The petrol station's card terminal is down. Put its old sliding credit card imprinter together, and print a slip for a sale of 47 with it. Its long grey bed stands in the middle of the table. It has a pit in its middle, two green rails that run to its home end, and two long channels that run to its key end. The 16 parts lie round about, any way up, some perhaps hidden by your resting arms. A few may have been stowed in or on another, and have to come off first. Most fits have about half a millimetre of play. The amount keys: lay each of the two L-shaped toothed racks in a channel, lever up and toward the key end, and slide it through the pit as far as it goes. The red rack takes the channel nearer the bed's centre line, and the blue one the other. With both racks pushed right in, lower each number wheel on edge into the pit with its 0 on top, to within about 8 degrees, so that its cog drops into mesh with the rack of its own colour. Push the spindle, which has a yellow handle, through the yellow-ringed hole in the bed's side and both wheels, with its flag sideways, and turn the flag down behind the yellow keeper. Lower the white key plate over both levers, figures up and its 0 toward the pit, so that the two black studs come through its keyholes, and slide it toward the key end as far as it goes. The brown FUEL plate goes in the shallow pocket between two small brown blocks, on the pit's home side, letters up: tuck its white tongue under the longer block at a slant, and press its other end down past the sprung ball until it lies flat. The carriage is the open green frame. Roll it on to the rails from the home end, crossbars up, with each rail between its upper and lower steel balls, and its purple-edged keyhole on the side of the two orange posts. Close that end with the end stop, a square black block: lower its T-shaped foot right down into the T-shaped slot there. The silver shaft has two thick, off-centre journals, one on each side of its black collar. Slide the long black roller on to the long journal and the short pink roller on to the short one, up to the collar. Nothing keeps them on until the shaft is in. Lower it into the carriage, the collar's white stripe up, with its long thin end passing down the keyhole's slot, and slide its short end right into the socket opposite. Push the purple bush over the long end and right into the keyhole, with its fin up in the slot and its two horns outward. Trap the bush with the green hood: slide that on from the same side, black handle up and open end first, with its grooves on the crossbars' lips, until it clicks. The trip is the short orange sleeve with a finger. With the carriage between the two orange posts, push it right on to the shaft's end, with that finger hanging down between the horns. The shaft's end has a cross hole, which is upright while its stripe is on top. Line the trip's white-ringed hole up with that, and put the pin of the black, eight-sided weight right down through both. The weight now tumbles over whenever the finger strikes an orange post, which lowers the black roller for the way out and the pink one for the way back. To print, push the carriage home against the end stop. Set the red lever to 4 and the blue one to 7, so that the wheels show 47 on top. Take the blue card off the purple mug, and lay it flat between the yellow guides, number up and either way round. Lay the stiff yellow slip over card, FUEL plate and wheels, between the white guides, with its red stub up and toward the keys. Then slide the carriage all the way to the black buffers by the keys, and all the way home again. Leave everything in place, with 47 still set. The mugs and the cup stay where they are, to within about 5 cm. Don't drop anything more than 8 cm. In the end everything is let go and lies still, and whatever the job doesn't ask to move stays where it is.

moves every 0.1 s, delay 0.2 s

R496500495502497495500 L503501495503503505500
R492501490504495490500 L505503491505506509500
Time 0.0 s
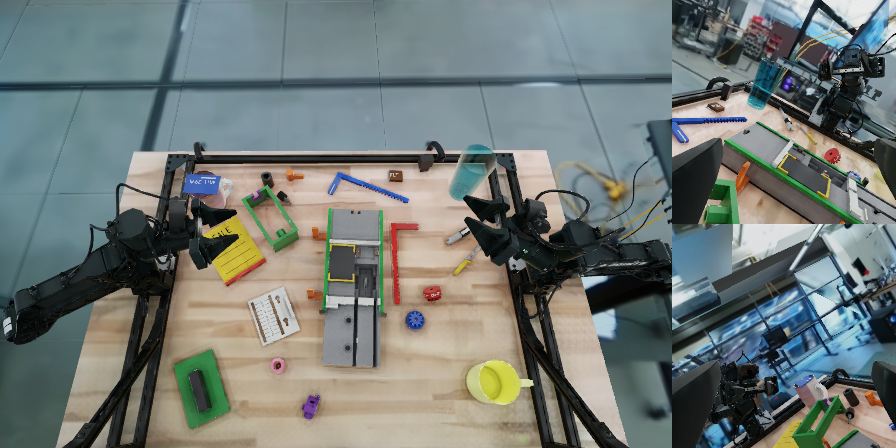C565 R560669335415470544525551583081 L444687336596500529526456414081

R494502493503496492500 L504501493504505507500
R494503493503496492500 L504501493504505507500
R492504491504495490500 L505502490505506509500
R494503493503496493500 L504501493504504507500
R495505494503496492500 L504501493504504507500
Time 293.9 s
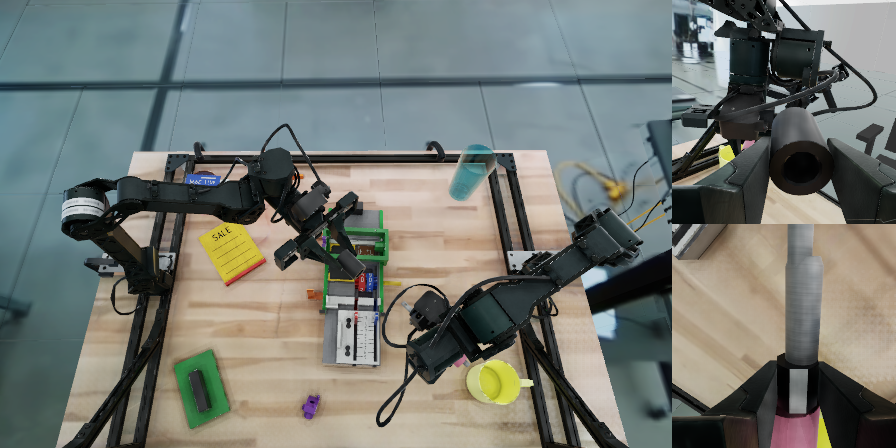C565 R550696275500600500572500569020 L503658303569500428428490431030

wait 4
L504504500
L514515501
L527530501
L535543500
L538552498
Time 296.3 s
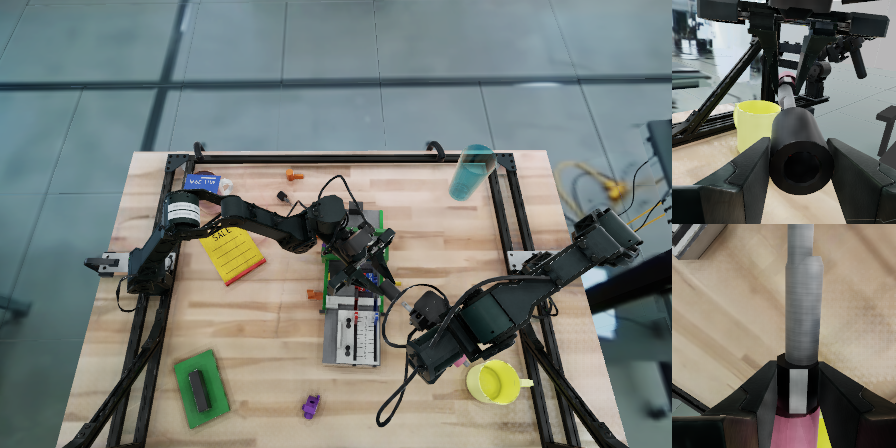C565 R550696275500600500572500569020 L525694301569501428428490431030

L503498498
L503499496
L503500497
L504500496
L504500497
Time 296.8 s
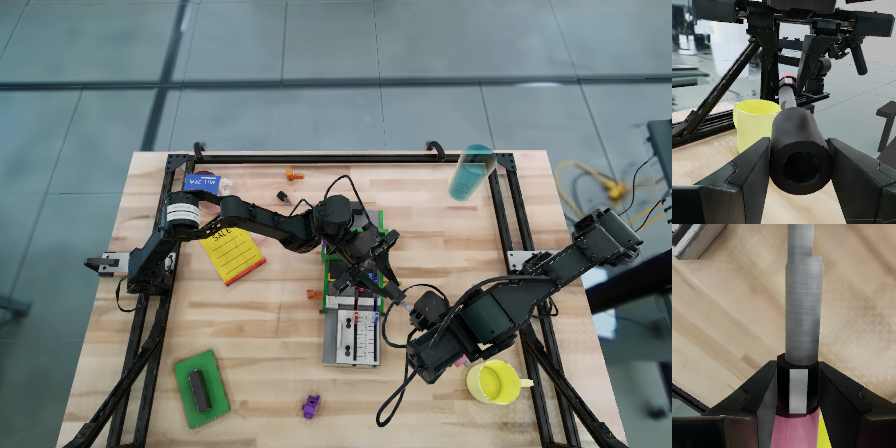C565 R550696275500600500572500569020 L526693299568503427427490432030

L503500496
L503500497
L504500497
L504501497
L503500496
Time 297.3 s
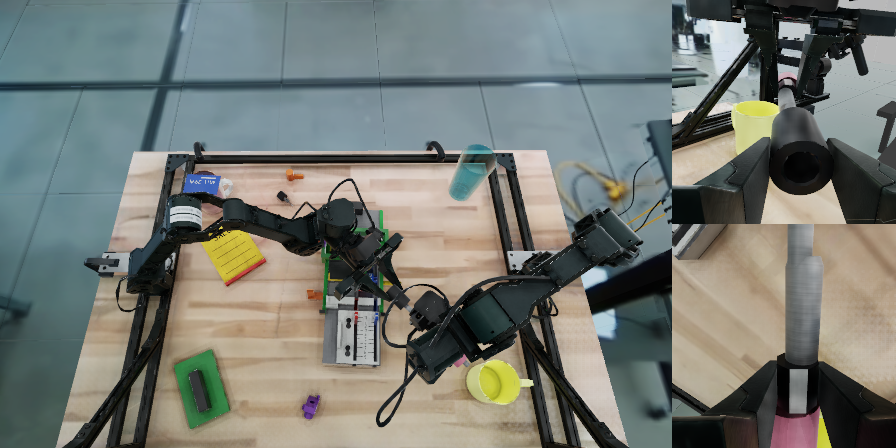C565 R550696275500600500572500569020 L528693298568503427428490432030

L503501496
L504501497
L504501497
L503500496
L503500496
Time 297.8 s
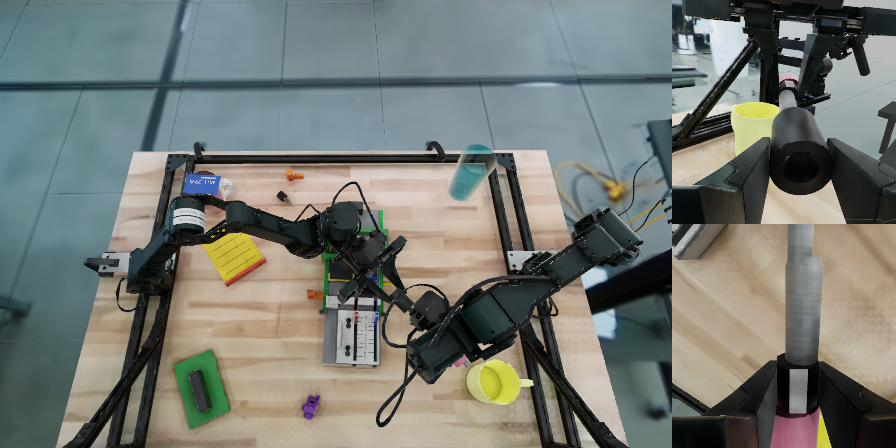C565 R550696275500600500572500569020 L530694296568503427428490432030

L503500497
L504500497
L504500496
L503500496
L503501497
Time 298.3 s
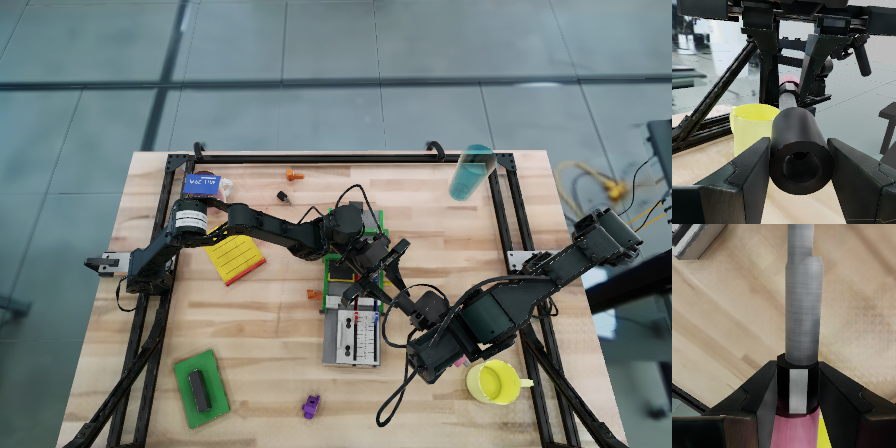C565 R550696275500600500572500569020 L532693294568503427428491432030

L504500497
L504501497
L503500497
L503501497
L504501497
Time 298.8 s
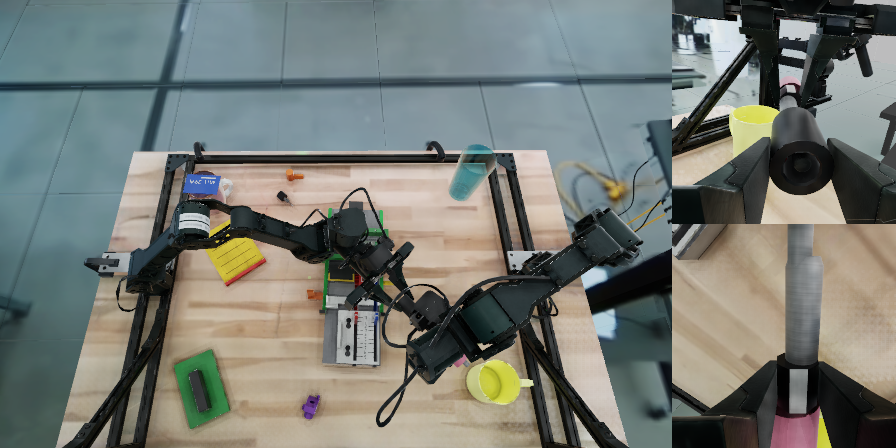C565 R550696275500600500572500569020 L533694292568503427428491432030

L504500498
L504500498
L503501498
L503501498
L503500497
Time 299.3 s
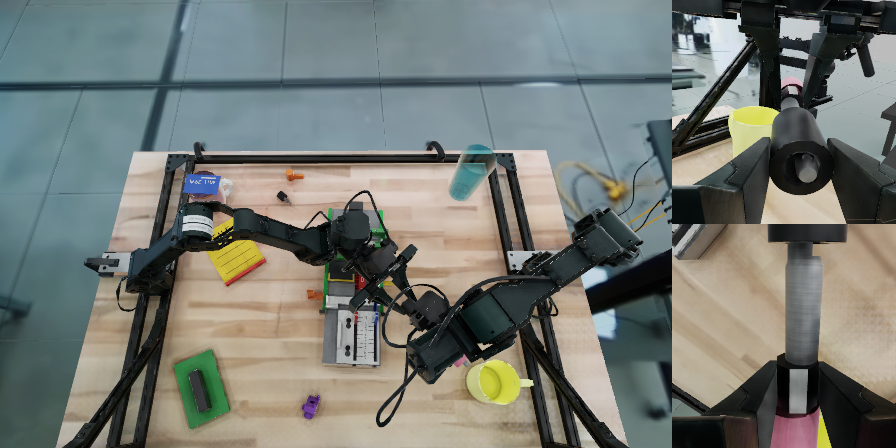C565 R550696275500600500572500569020 L535694291568503427427491432030

L503501496
L503500496
L503500496
L504500497
L504500497
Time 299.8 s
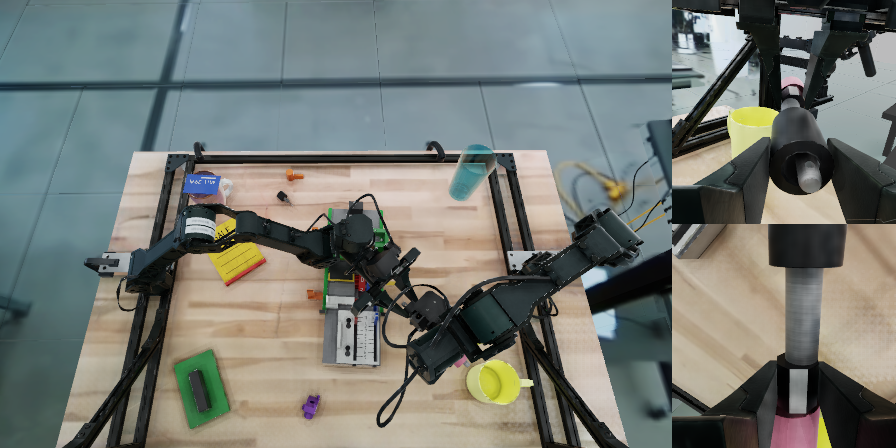C565 R550696275500600500572500569020 L537694289568504427428490432030

L504500497
L503500497
L503499497
L504499497
L504500496
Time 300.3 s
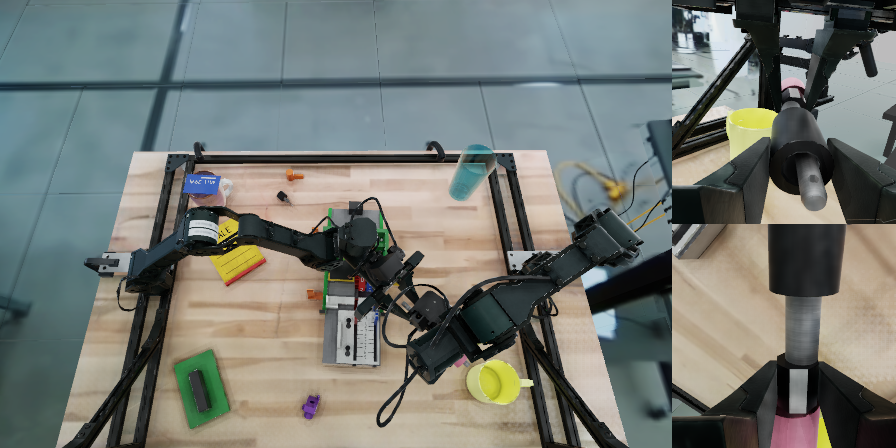C565 R550696275500600500572500569020 L538694288568504427428490432030

L503500498
L503499498
L503499497
L504499496
L504500496
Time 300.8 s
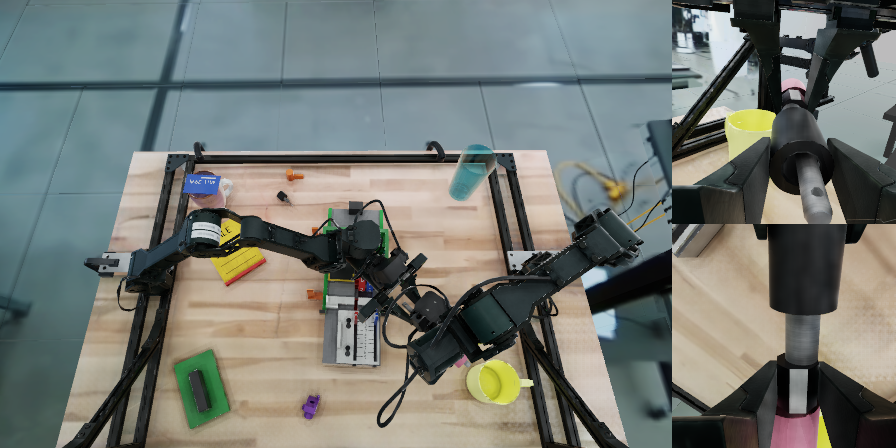C565 R550696275501600500572500569020 L540694286568504427427490432030

L504499496
R498500501 L500500500
R498499502 L500500500
R498499501
hold
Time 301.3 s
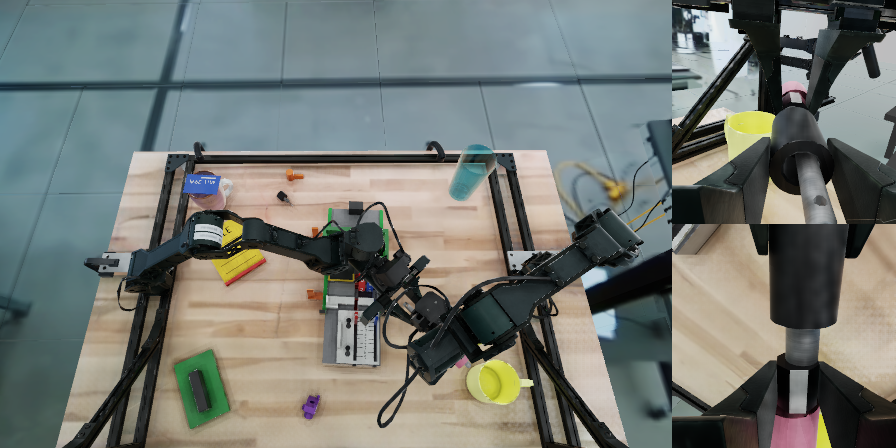C565 R550697275500600501572500569020 L541694285568503427427491432030

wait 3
L500499499502500503490
L501498499505501505490
L501497500504501504490
hold
hold
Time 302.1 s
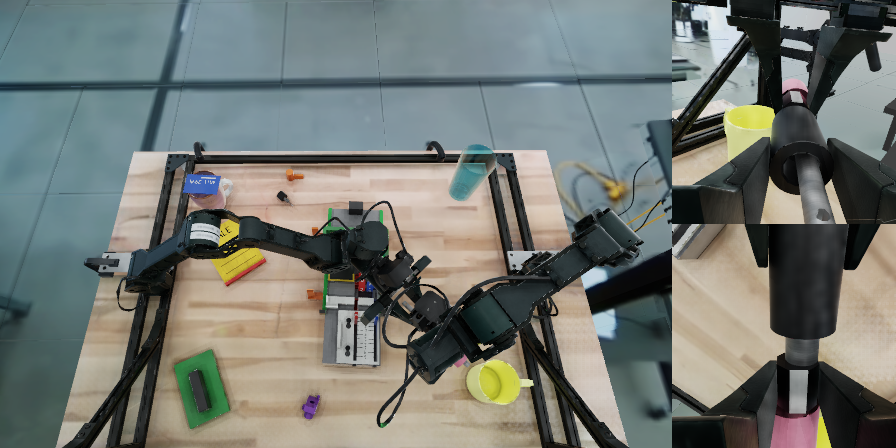C565 R550696275500600501572499569020 L541694285567510427427490432030

hold
L500500500
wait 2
L500500500
L500501499
L499500499
L499500500
L500500500
hold
L500499500
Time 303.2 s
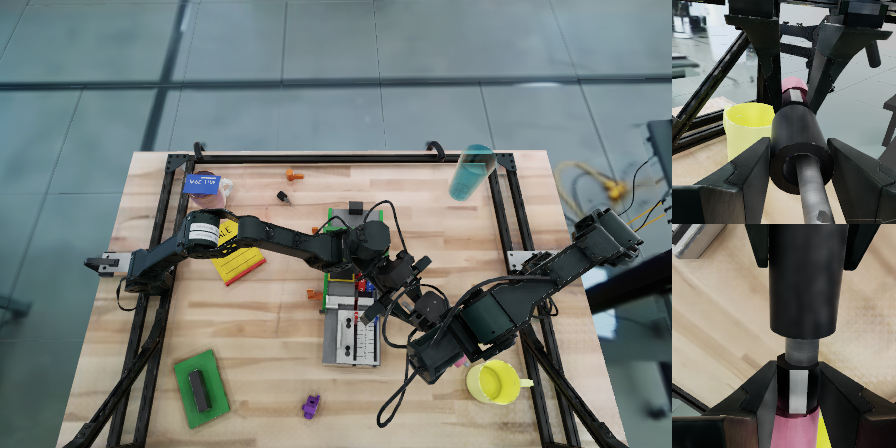C565 R550696275500600500572500569020 L541694285567510427427490432030

hold
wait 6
L502501499
L503501498
L504500497
L503500495
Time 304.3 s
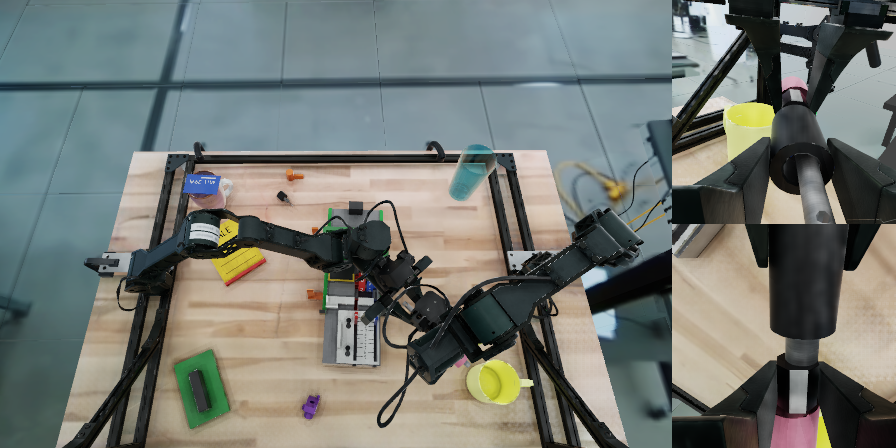C565 R550696275501600500572499569020 L541694285567510427427490432030

L504500496
R498500501 L504500496
R498500501 L504500495
L503501496
L502500497
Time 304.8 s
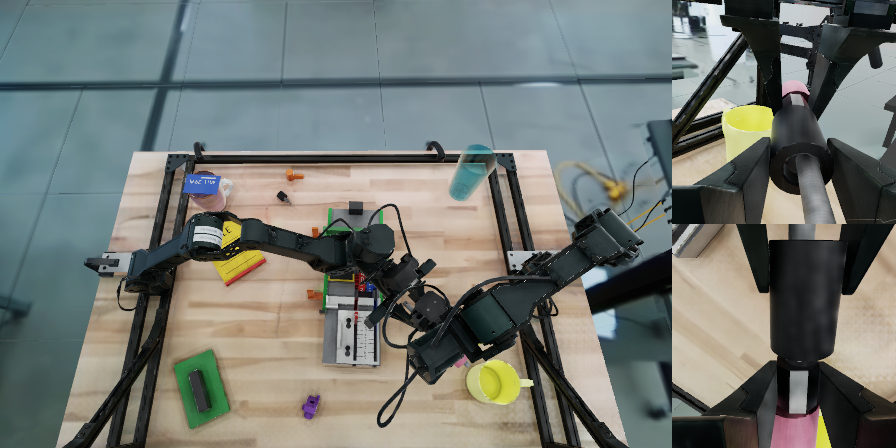C565 R550696275500600500572500569020 L543694282567510426427490432030

hold
hold
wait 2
L501501500500499500515
L500500499500500499515
L500501501500500500513
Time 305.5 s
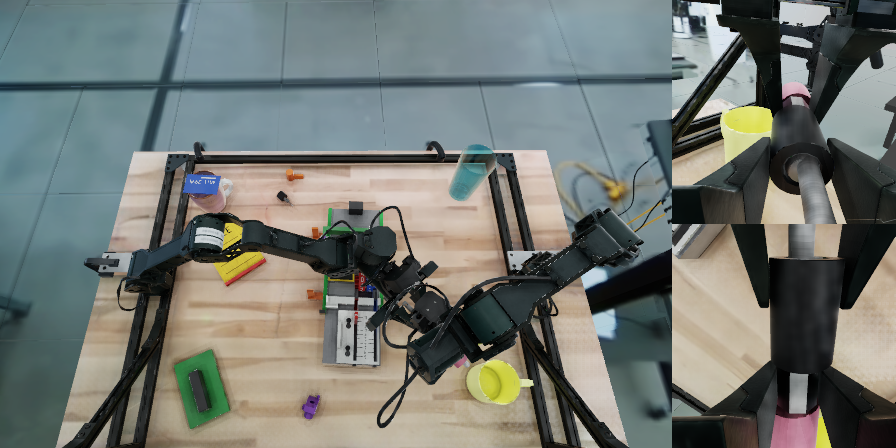C565 R550696275500600500572500569020 L544694282567510427427490432030

hold
hold
hold
hold
L498499502
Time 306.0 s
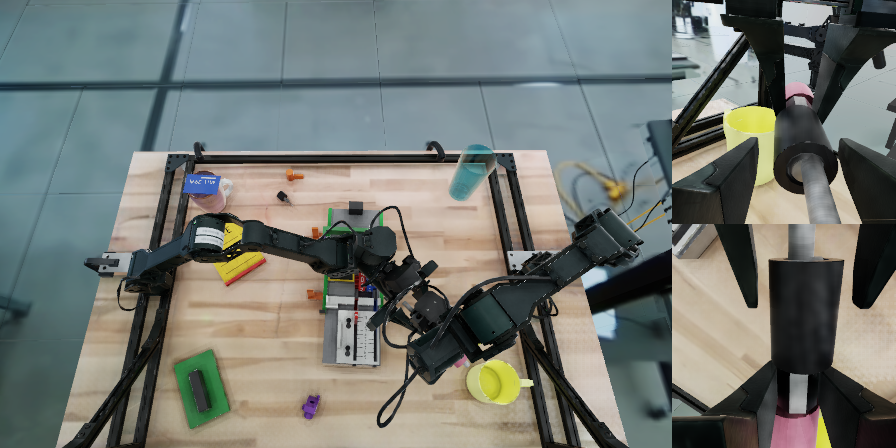C565 R550696275500600500572500569020 L544694282568510427428490432043

L496500504
L496500505
L496498504
L496499503
L496500503
L497499504
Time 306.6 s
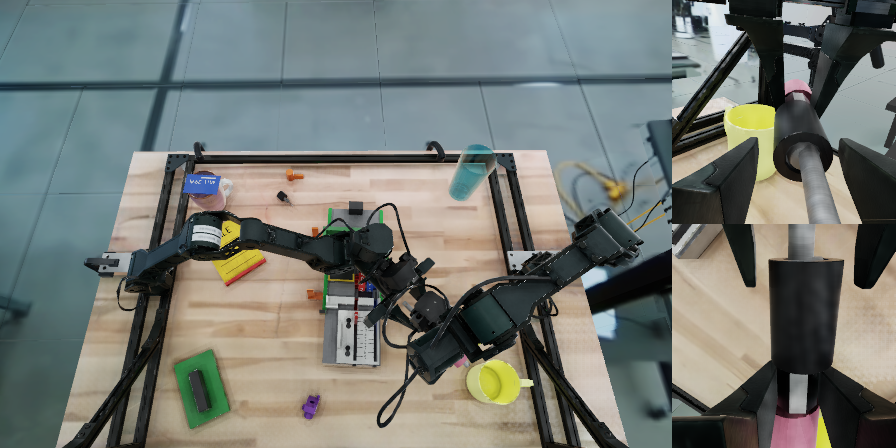C565 R550696275500600500572500569020 L542694284568510427428490432043

L497499504
L497499504
L497500503
L497500503500500500538
L497499503500500500538
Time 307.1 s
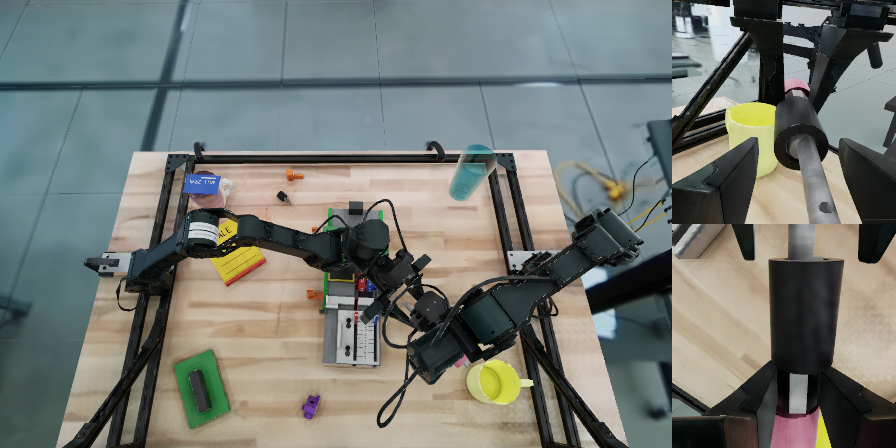C565 R550696275500600500572500569020 L541694286568510427428490432043

L497499503500500500526
L496499503500500500508
L497499502
L498499502
hold
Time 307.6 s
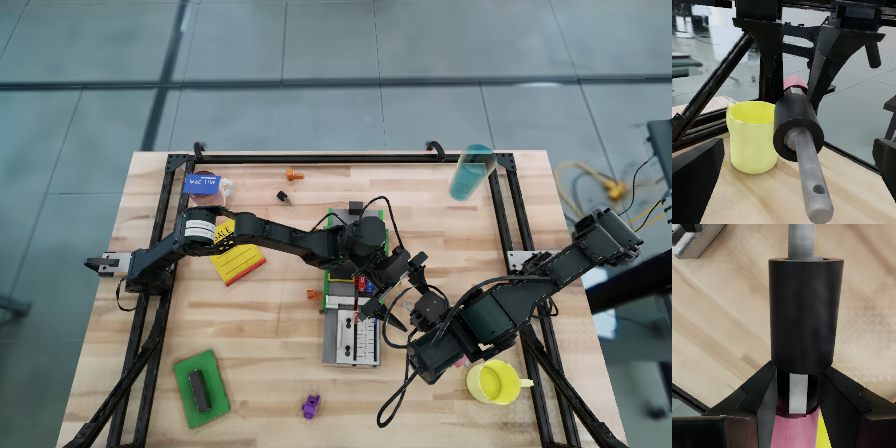C565 R550696275500600500572500569020 L539694287568510427428489431080

hold
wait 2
L492498510
L476497527
L471497532
L483499518
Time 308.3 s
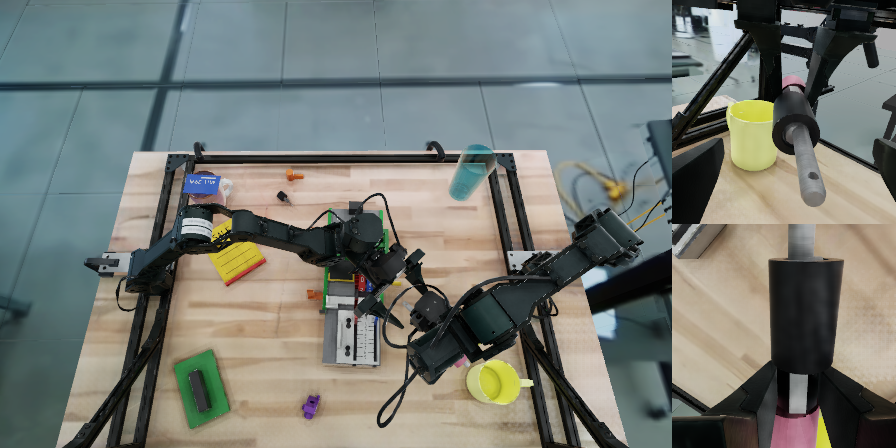C565 R550696275500600500572500569020 L535693292568510427428489432080

L495500503
L499501498
hold
hold
hold
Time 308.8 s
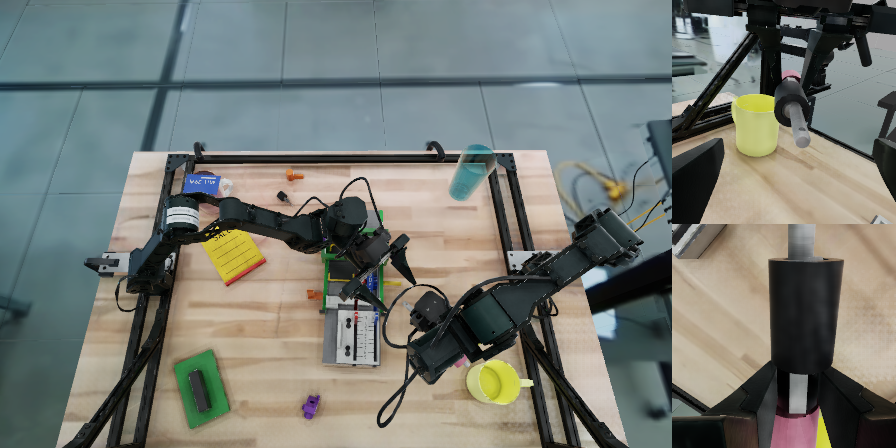C565 R550696275500600500572500569020 L530693297568510427428489432080

hold
L499498500
L497493501501498501500
L494489502501496502500
L491483503501494503500
L487479505501492504500
L481477506501491505500
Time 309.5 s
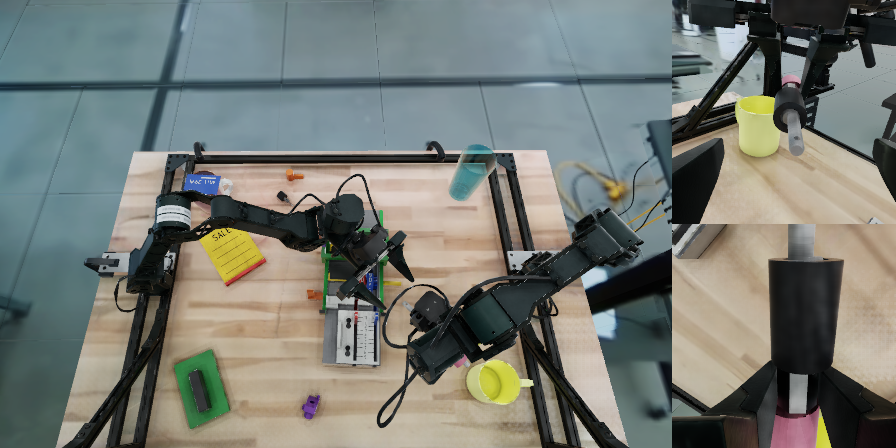C565 R550696275500600500572500569020 L528688297571512430431489428080

L476476507501489505500
L471476507502488506500
L465479509502487507500
L460483510503487507500
L455488511503486508500
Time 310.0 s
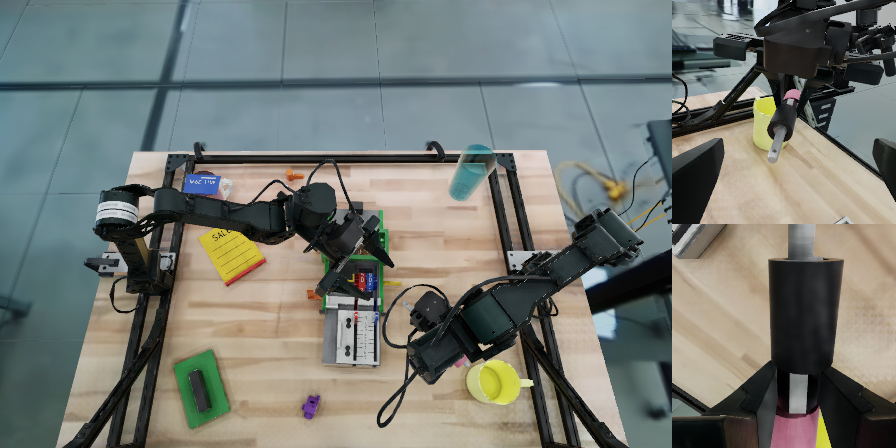C565 R550696275500600500572500569020 L515676301581521446448486416080

L451494512504486508500
L448500513504486508500
L446506514505486508500
L446510514505487508500
L447515514505487508500
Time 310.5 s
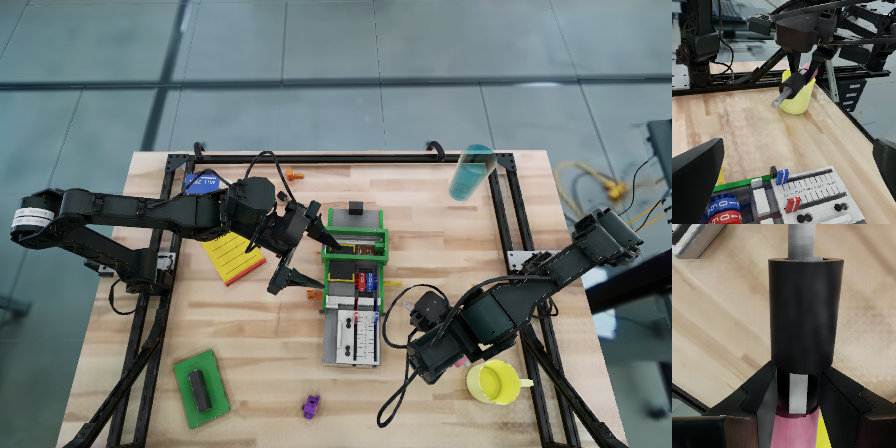C565 R550696275500600500572500569020 L490672307588535468471487405080

L450519515505488507500
L453521514505489507500
L457523514505490506500
L462522512505491506500
L469521511504492505500
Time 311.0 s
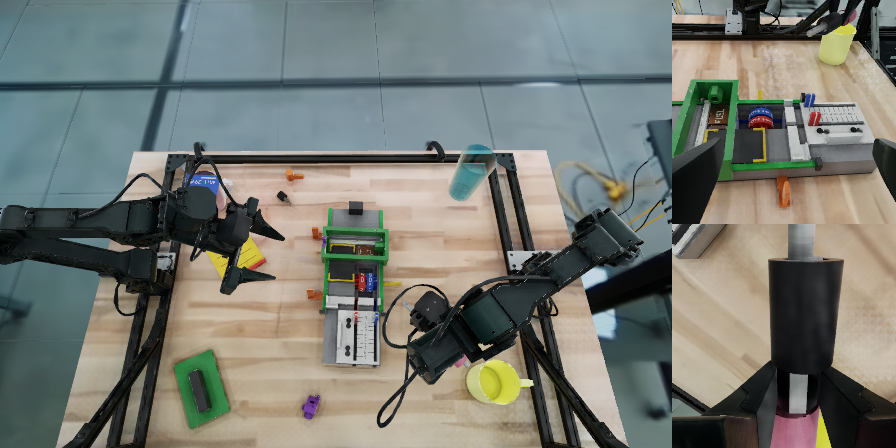C565 R550696275500600500572500569020 L465681314587548489491494401080

L475517509504494504500
L482513507503496503500
L490508504502497502500
L496503501
hold
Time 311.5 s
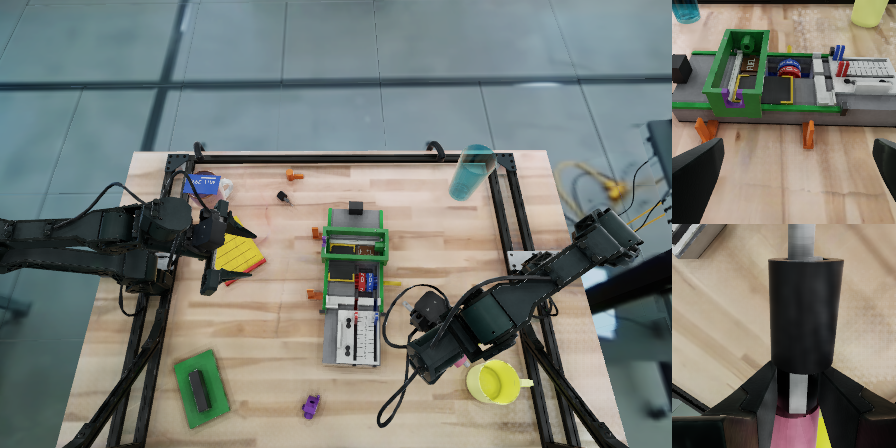C565 R550696275500600500572500569020 L454688318584554500501500400080

hold
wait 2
R498500503
R491500509
R483499518500498500490
R476499529500497501490
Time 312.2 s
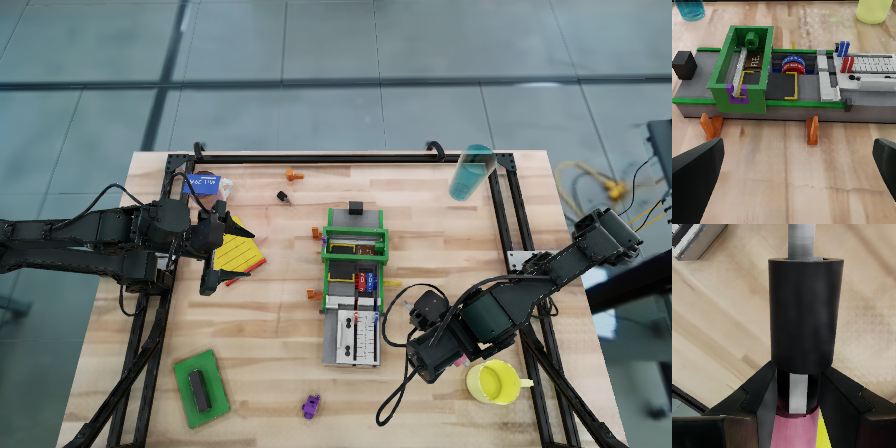C565 R548696276500600500572500569020 L454688318584554502502501400080

R472499539500496501490
R469500548501496500490
R469500556501495500490
R473500562501495500490
R478500567501495500490
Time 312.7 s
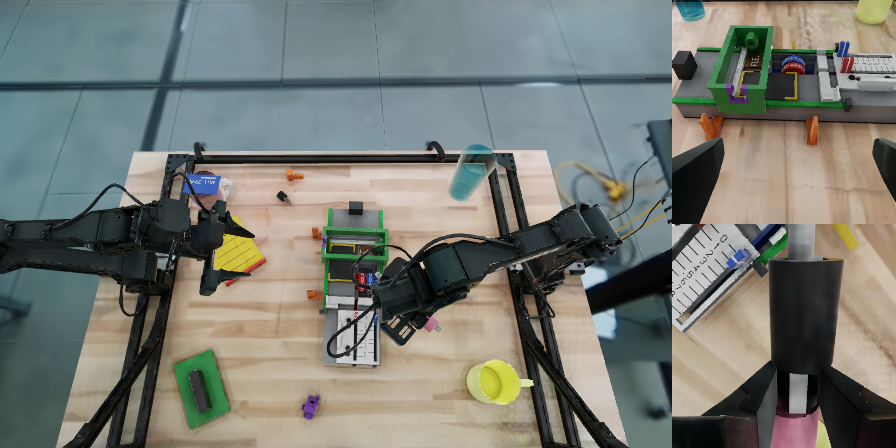C565 R535696297500600500568500574020 L454688318584554502502501400080

R483501570501495500490
R489501570501495500490
R495501566501495500490
R500502559501496500490
R502502549501497500490
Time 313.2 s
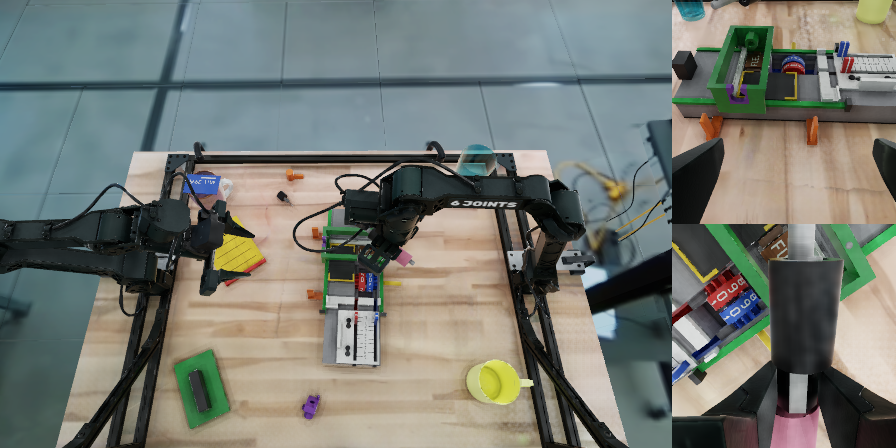C565 R527697332499600500561500579020 L454688318584554502502501400080

R503501537500498499490
R502500521
R501500508
hold
hold
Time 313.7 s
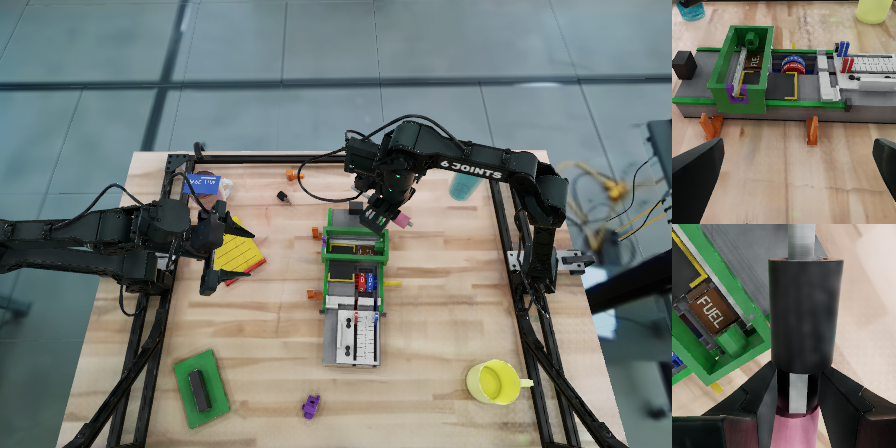C565 R528698347500600500559500581020 L454688318584554502502501400080

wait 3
R495502498500496500490
R480506493501486500490
R464513485501475500490
R455519478501467500490
R455523474500466500490
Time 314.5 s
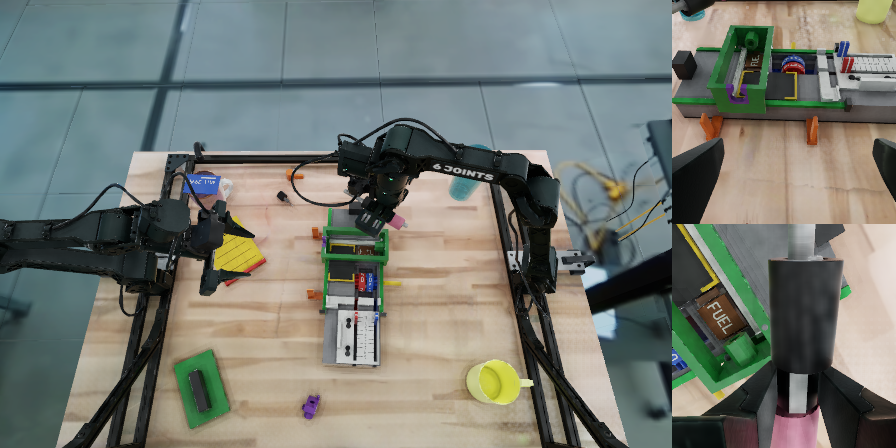C565 R521700345500600500544500590020 L454688318584554502502501400080

R462521475500470500490
R475515482500480500490
R490506492500492500490
R498500498
hold
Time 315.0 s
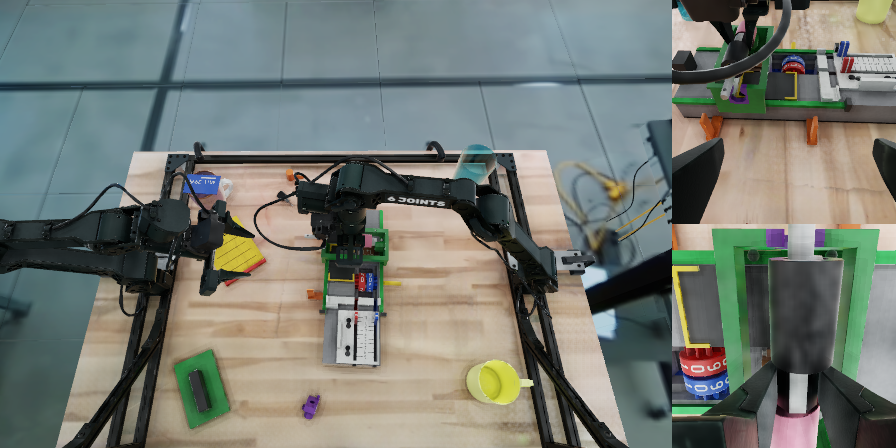C565 R506709335500600500503500600020 L454688318584554502502501400080

hold
hold
R500502500501501500490
R499503500501502499490
R499504500
R499503500
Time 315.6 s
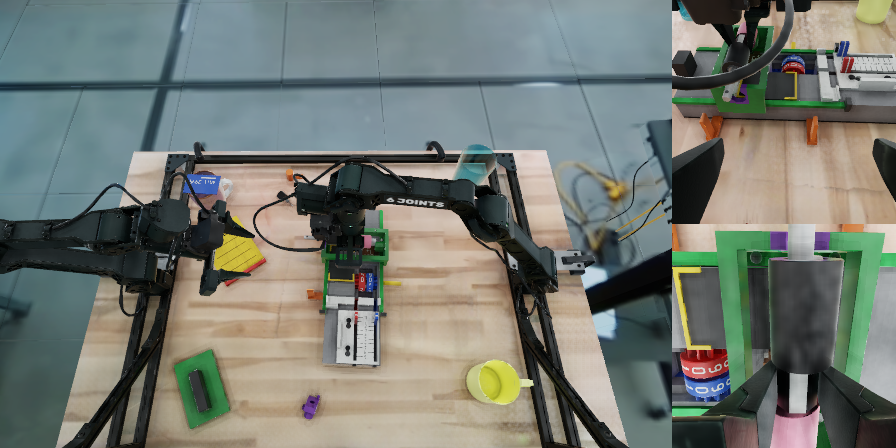C565 R505710335500600500505500600020 L454688318584554502502501400080

R501504500
R500505499
R500504500500500499490
R500504500
R500504500
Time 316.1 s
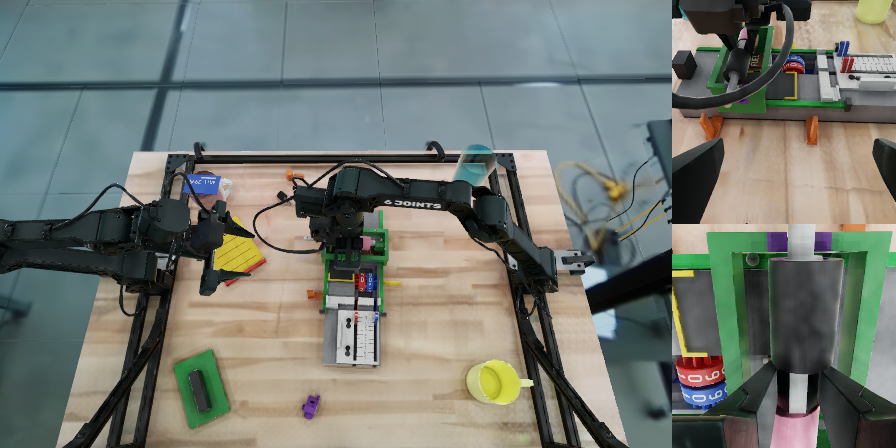C565 R505712335501600500505500600020 L454688318584554502501501400080

R500505500
R500504500500500499490
R500504500
R500504500
R500504500500500499490
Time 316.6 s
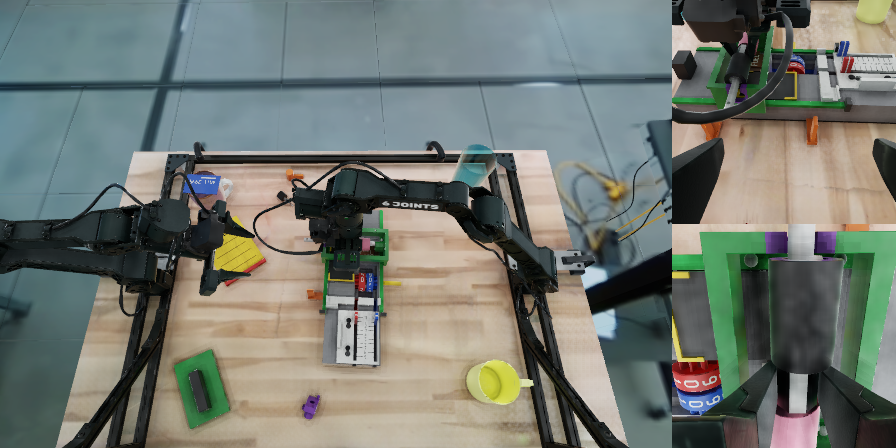C565 R505714335503600500505500600020 L454688318584554502501501400080

R500504500
R500504500
R500505500500500499490
R500504500
R500504500500500499490
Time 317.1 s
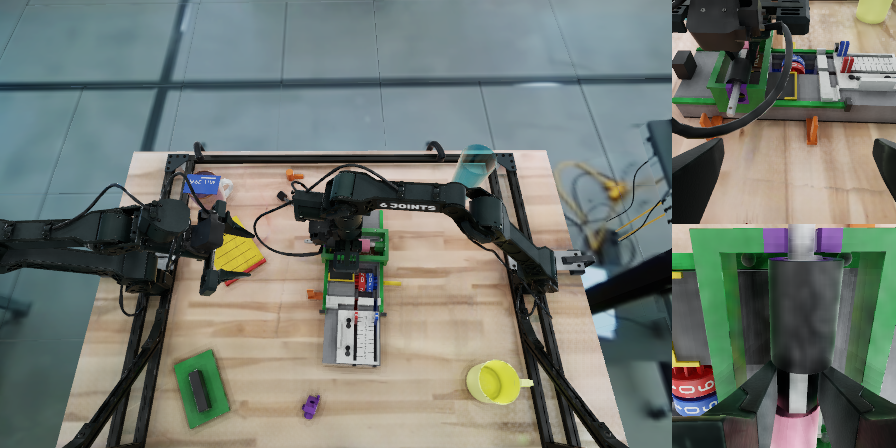C565 R505716335504600500505500600020 L454688318584554502501501400080

R500504500
R500504500500500499490
R500504500
R500504500
R500503500
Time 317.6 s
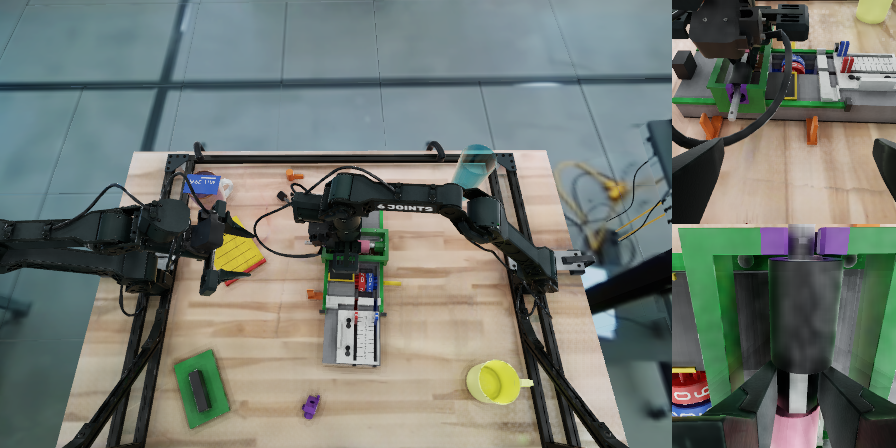C565 R505718335505600500505500600020 L454688318584554502501501400080

hold
hold
hold
R501501500500500499490
R502501499
R503500499
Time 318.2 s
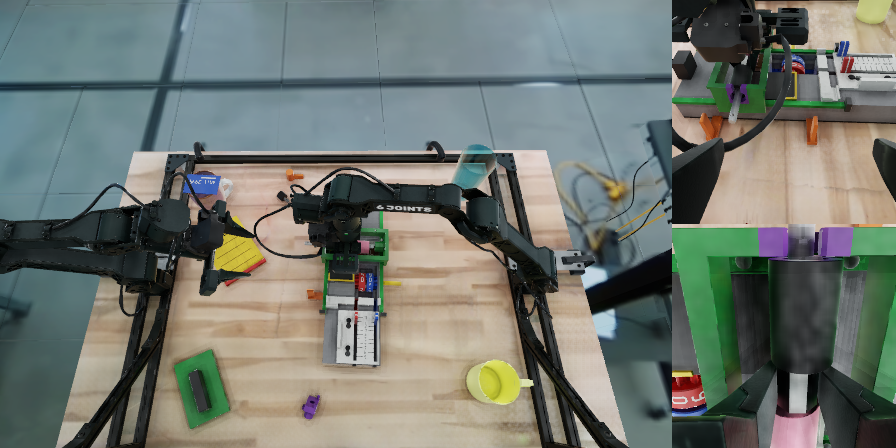C565 R505719335505600500505500600020 L454688318584554502501501400080

R504500500
R504500500
R504500500
R503500500
R503500500
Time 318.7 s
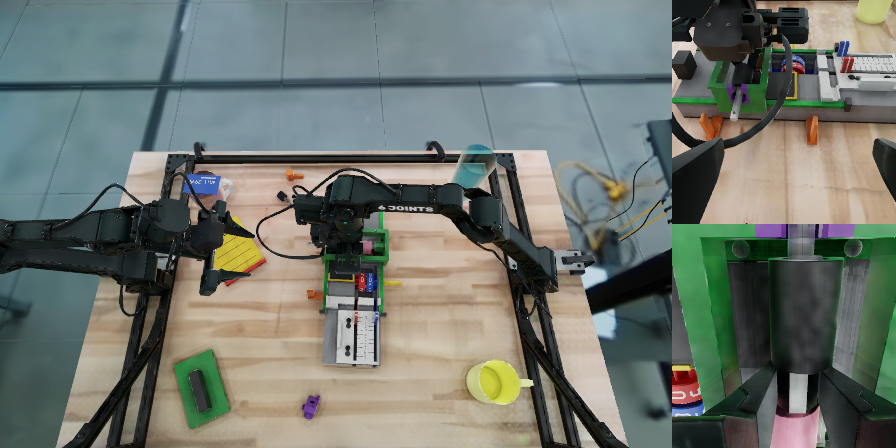C565 R507719335506600499505500600020 L454688318584554502501501400080

R504500499
R504500499
R504499500500500499490
R502499501
hold
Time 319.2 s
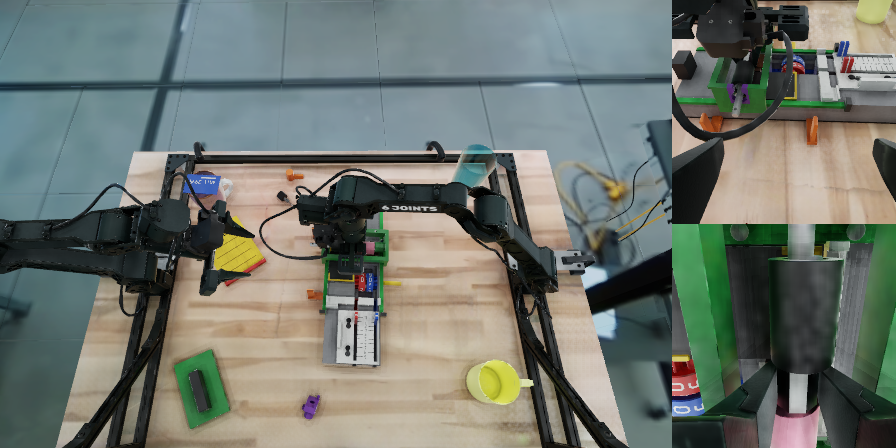C565 R509719335506600499505500600020 L454688318584554502501501400080

hold
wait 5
R500500499500500500514
R500500500500500500507
R500500500500500500505
hold
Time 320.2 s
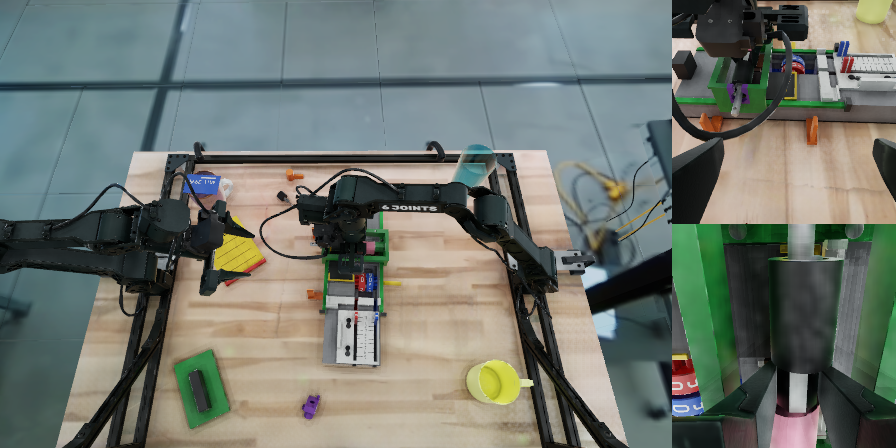C565 R509719335506600499505500600029 L454688318584554502501501400080

hold
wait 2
R501485500
R501470500
R501472500500500500540
R501481500500500500540
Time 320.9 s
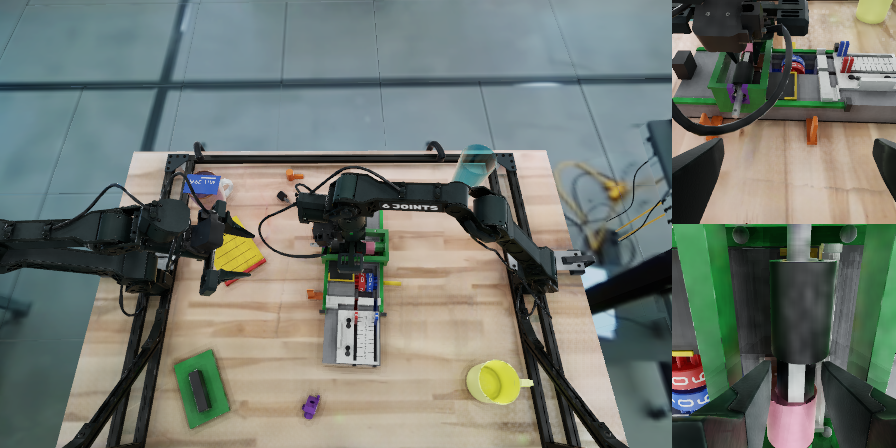C565 R509713335506600500506500600027 L454688318584554502501501400080

R500492499500500500540
R500497499500500500523
R500500500500500499511
hold
hold
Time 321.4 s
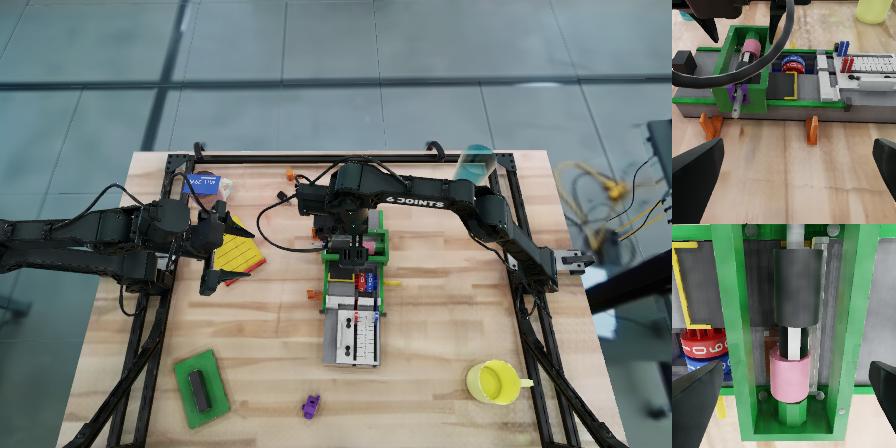C565 R509708335506600500506500600081 L454688318584554502501501400080

hold
R505498497500500504500
R510496496500500508500
R511495495500499510500
R511495494500499509500
R512496495500499509500
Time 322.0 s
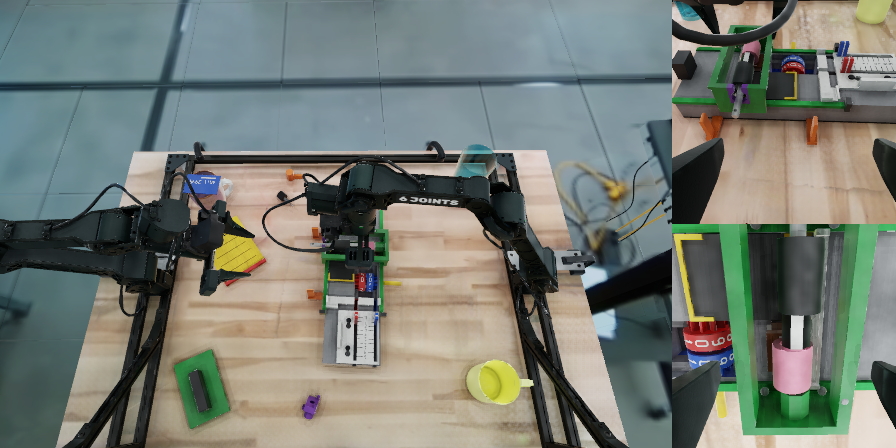C565 R512707334497600500505500600081 L454688318584554502501501400080

R512496494500499510500
R512495494500499510500
R511495494500500509500
R511495494500500509500
R512495494501499510500
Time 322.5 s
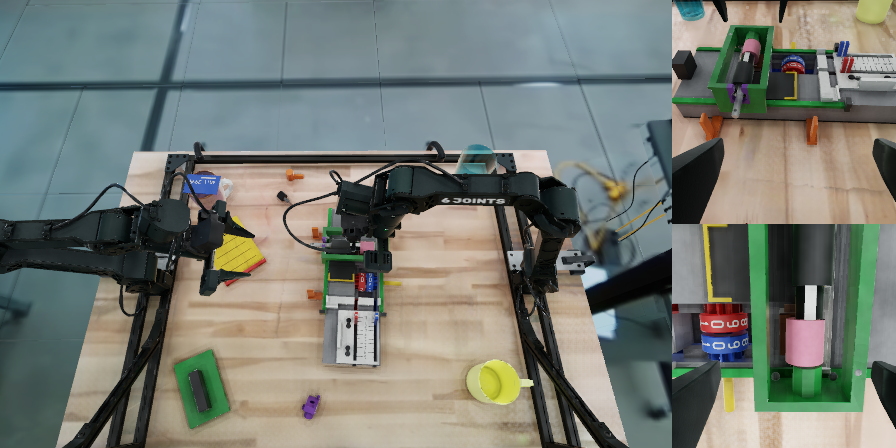C565 R518704331481598500504501600081 L454688318584554502501501400080

R512494495501499510500
R512495495500499509500
R512495495500499509500
R512495494500499510500
R512495494500500510500
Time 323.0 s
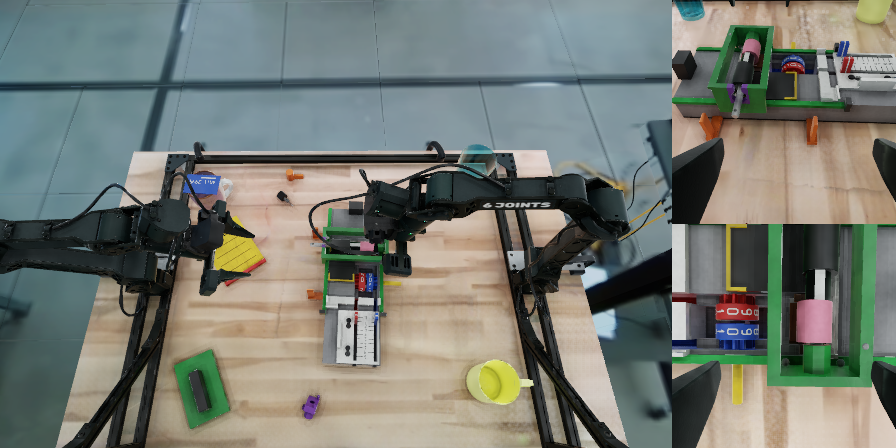C565 R524701328465594501503500600081 L454688318584554502501501400080

R512495494500500509500
R512495495500499509500
R512495494500499509500
R512494494500499510500
R512494494500499509500
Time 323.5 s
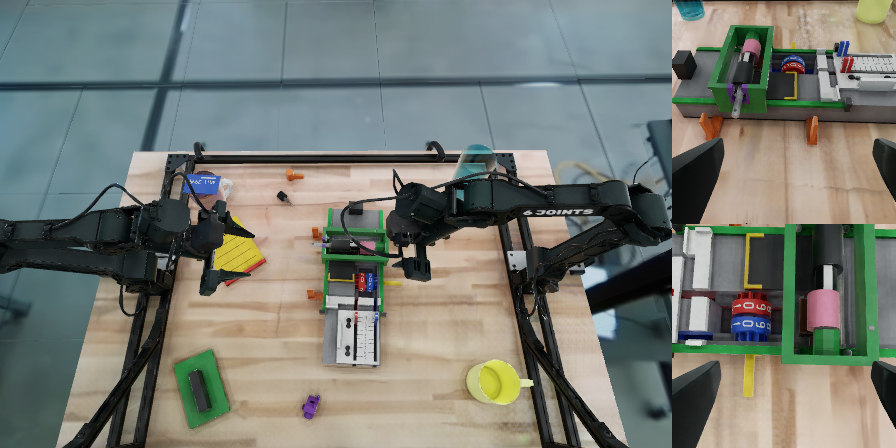C565 R530698325449586501502500600081 L454688318584554502501501400080

R512494494500499509500
R512494495500500510500
R512495495500500510500
R511495494500499509500
R507497497500499505500
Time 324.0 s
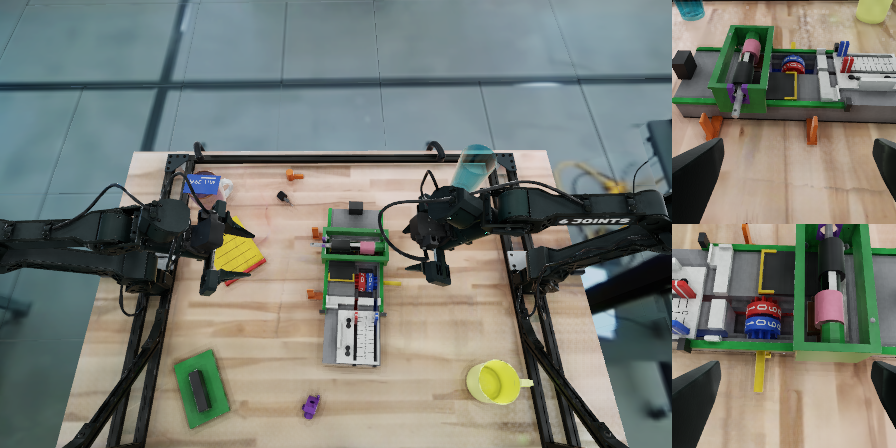C565 R536695323435576501501500600081 L454688318584554502501501400080

R507497497500500505500
R508497496500500506500
R509497496500500507500
R508497497500500506500
R507497497500499505500
